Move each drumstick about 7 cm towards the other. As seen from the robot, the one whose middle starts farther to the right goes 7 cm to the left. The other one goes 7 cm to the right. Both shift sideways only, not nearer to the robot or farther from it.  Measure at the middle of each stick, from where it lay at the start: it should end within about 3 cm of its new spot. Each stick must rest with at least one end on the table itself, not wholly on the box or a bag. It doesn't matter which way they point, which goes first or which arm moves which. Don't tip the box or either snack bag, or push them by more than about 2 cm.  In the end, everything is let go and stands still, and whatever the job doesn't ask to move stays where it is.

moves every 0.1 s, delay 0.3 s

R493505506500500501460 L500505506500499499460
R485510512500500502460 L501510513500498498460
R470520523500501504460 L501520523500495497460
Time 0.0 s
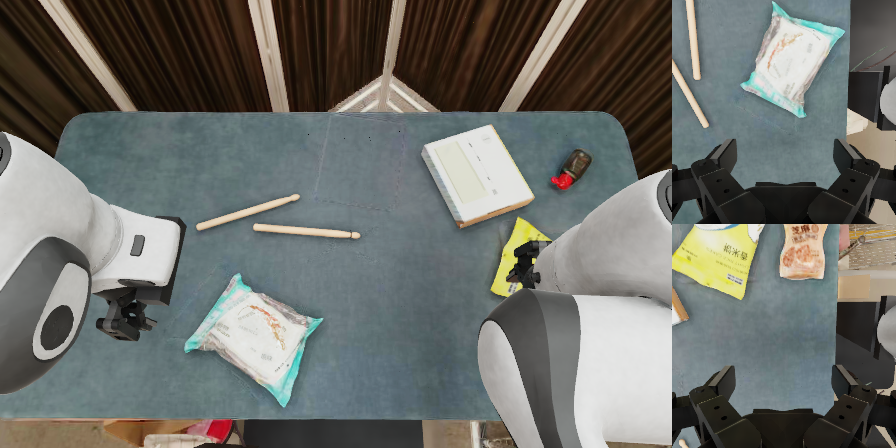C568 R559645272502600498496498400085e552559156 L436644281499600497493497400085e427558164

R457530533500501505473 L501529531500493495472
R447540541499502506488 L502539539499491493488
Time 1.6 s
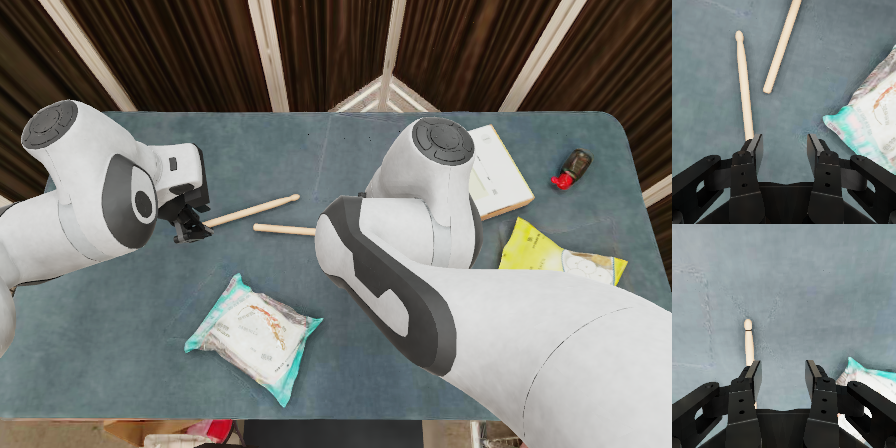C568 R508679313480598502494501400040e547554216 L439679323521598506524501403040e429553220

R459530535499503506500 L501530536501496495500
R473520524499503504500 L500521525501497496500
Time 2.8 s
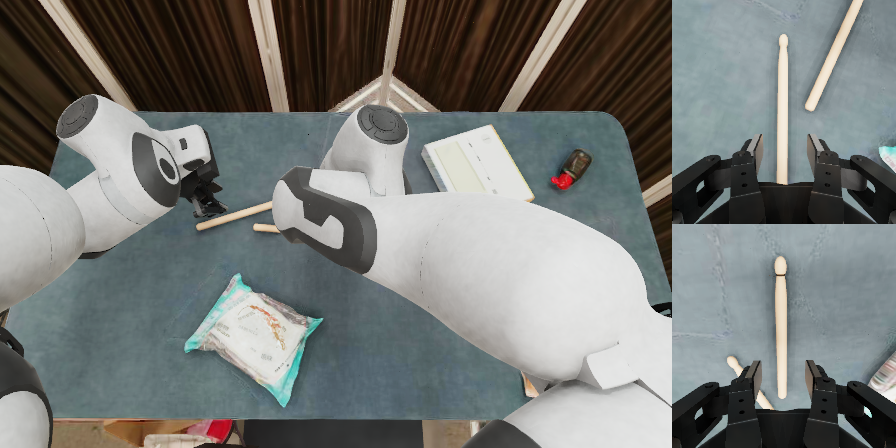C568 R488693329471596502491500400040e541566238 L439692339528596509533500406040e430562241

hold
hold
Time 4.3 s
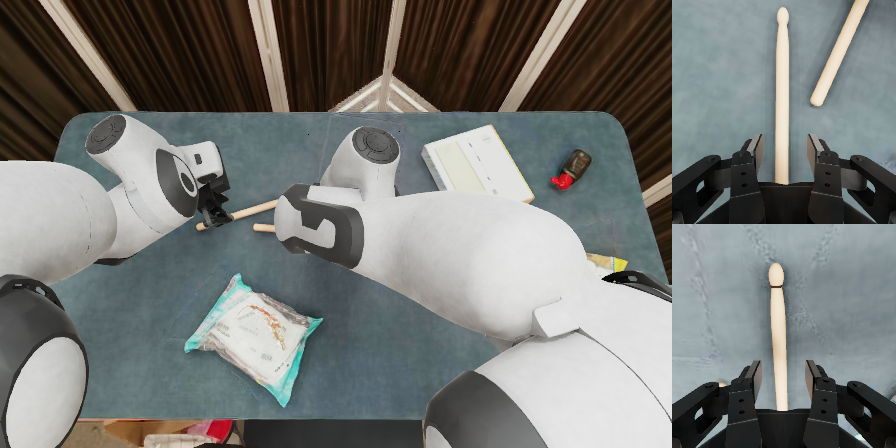C568 R489707329473596502489499401040e539572245 L439706339524597507532499405040e431567249

R504513503501498497500 L501513503
R504512503501497497500 L501512503
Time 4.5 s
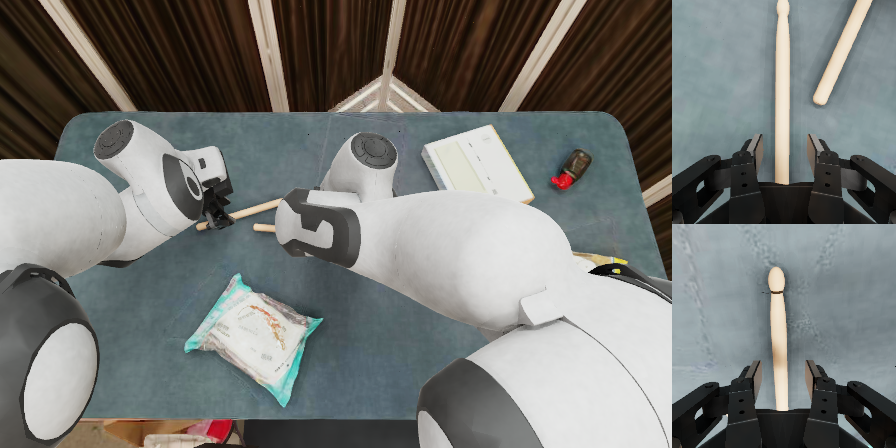C568 R489710329473596502489499401040e538574247 L439710339524597507532499405040e431569251

R504509502501497497500 L501509503
R504509502501497497500 L500509503
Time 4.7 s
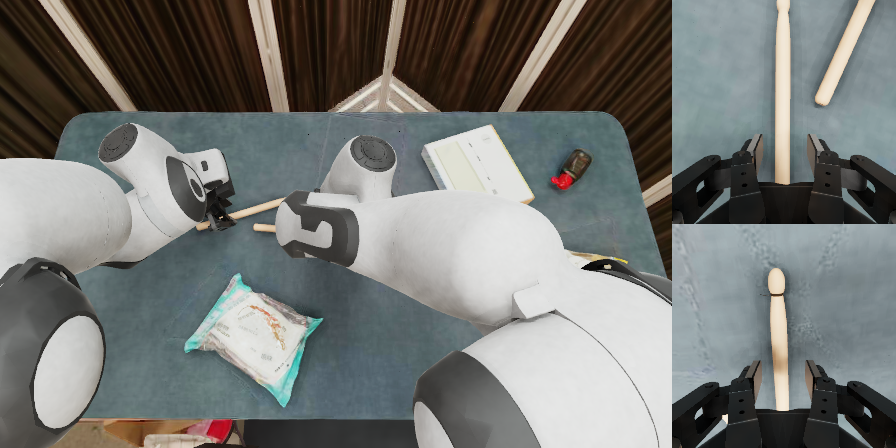C568 R489712329474596502488499401040e538575248 L440712339523597507532499405040e432570253

R504509502501497497500 L500510503
R504509503501497497500 L500509502
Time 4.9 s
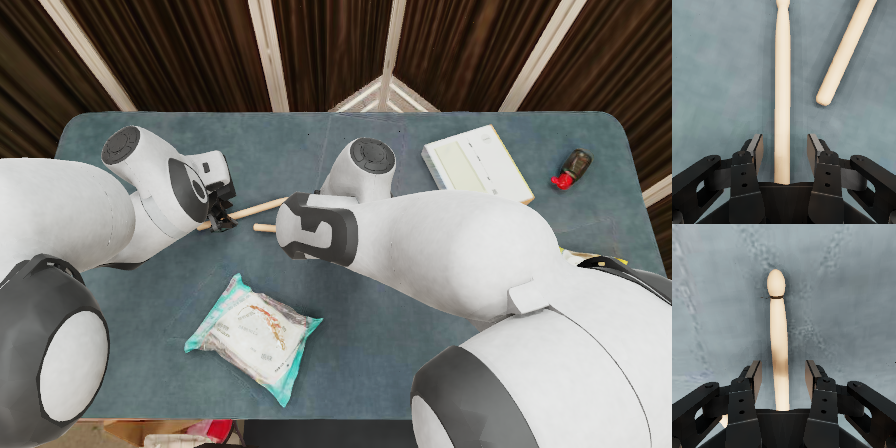C568 R489714329474596502488499401040e538576249 L440714339523597507532499405040e432571254

R504507503501497498500 L500507502
R504505503501497498500 L500505502
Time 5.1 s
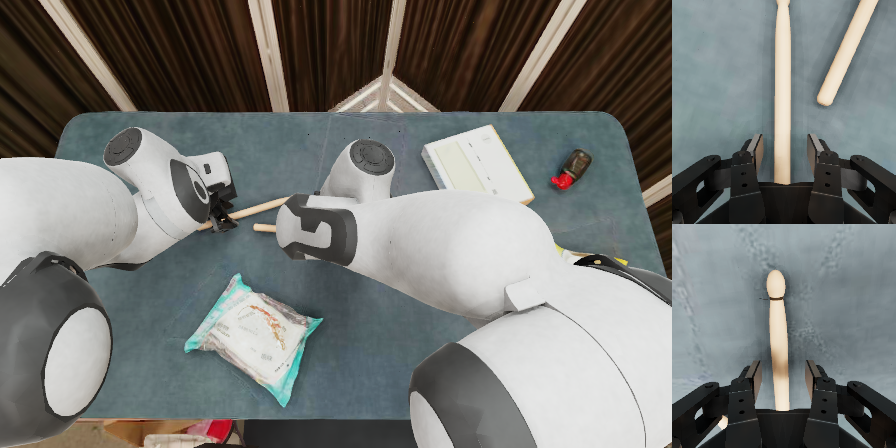C568 R489715329474597502488498401040e538577250 L440715339523597507532499405040e432572254

R504503503501497498500 L500503503
R504502502501497498500 L500502503
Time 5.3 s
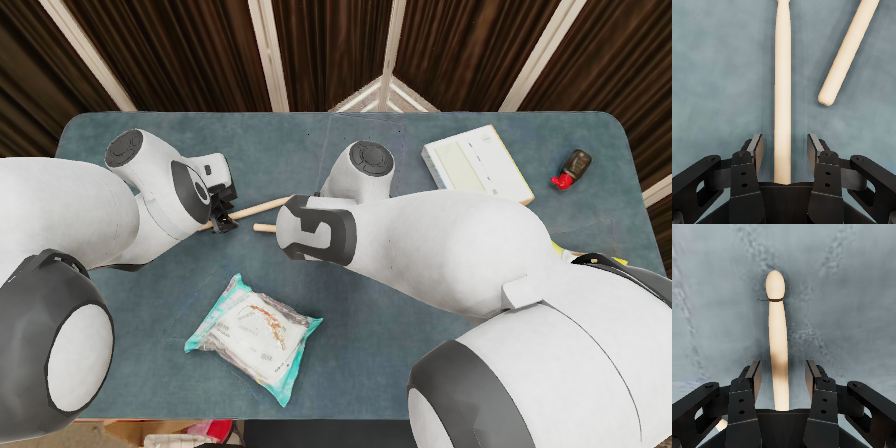C568 R489716329474597502488498401040e537577250 L440716339523597507532499405040e432572255

R504501502501497498500 L500501502
R504501502501497498500
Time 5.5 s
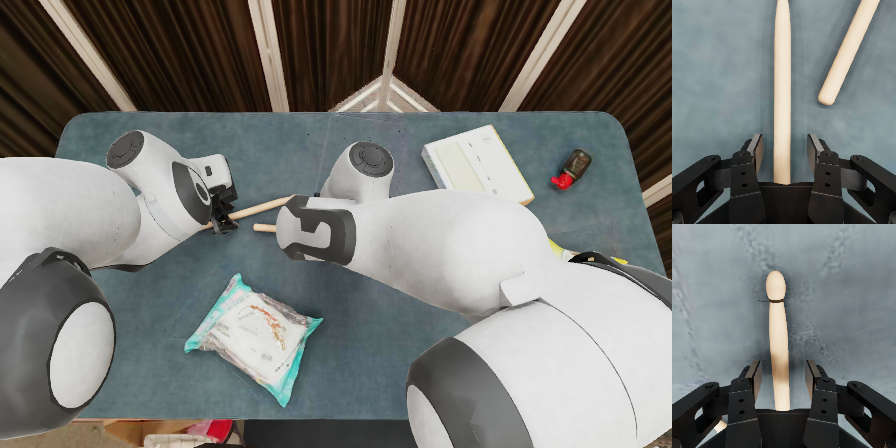C568 R489716329474597502488498401040e537578251 L440716339523597507532499405040e432573255

R503501501
R502501500
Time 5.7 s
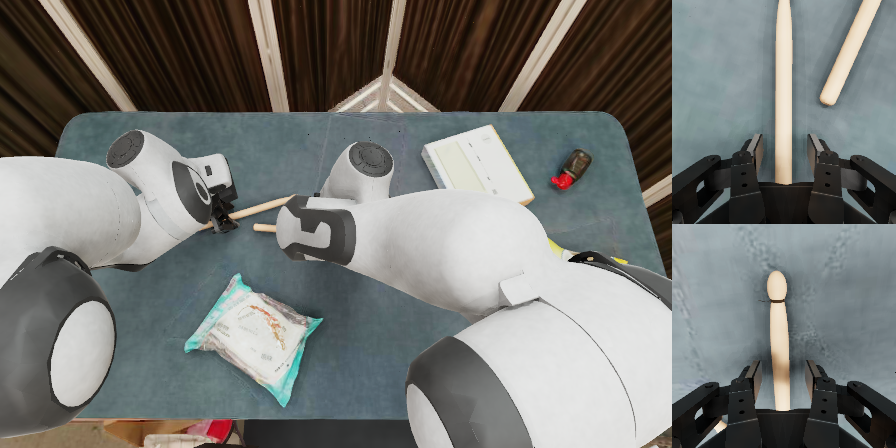C568 R489717330474597502489499401040e537578251 L440716340523597507532500405040e432573256

hold
hold
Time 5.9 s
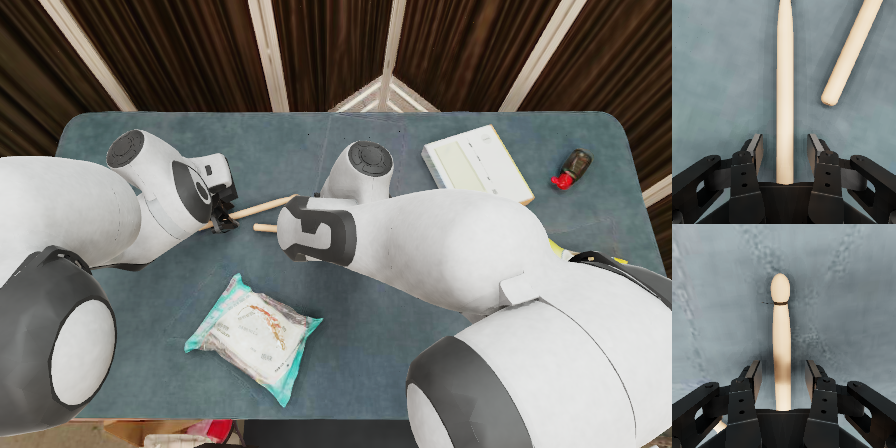C568 R490717330475597502490499401040e537578251 L440717340523597508532500405040e432573256

hold
hold
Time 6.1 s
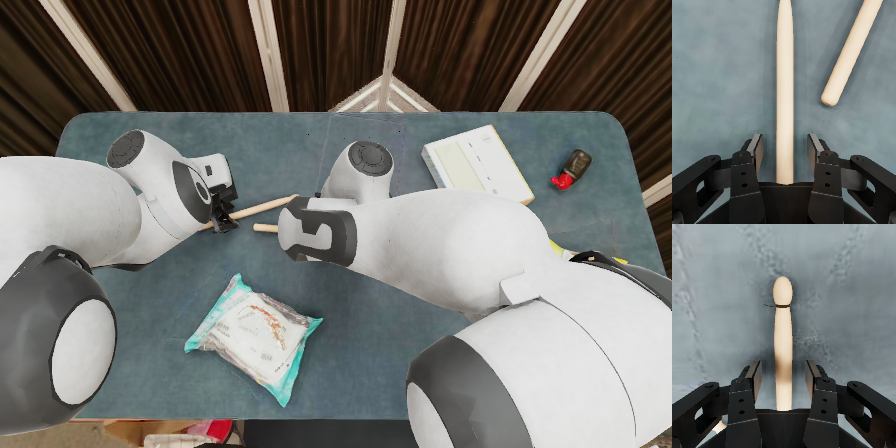C568 R490717330476597502491500400040e537578251 L440717340523597508532500405040e432573256

R500500500500500500460 L500500500499500500460
R500500500500500500460 L500500500499500500460
R500500500500500500462 L500500500499500500461
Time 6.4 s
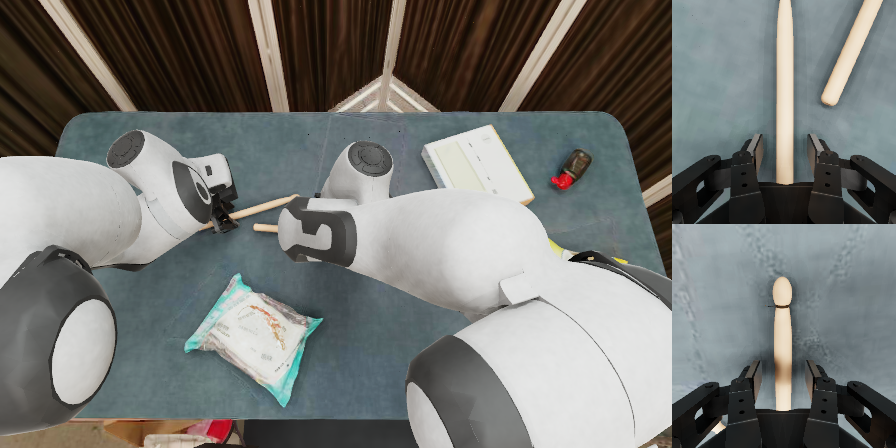C568 R490717330476597502491500400040e537578251 L440717340523597508532500405040e432573256

R500500500500500500478 L500500499499500500477
R500500500500500500485 L500500499499500500485
